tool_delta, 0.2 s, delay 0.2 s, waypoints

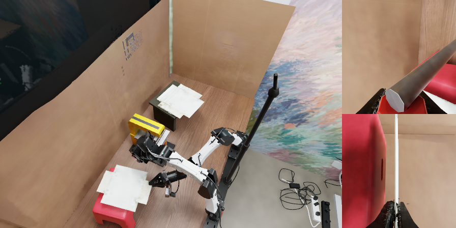R -107 1122 399, -95 -1 -32, 1 -100 0, 2. L -198 1033 535, -68 64 35, 58 77 -28, 29. Camera 1367, 0 79 61, 100 0 0

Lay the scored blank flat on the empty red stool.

R495480546501499500498 L500501500500500500499
